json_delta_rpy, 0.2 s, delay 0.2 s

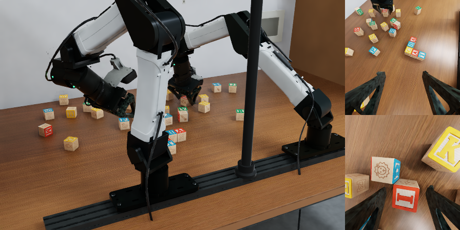R 507 -100 23, 28 -28 -92, -89 -43 -15, 61. L 245 226 135, 26 -66 -70, -92 -38 2, 74. Camera -704 541 548, 83 -40 -39, -44 -90 0

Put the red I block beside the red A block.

{"right": {"rotation": {"roll": -0.2, "pitch": -0.1, "yaw": -0.5}, "grip": 0.21}, "left": {"grip": 0.75}}
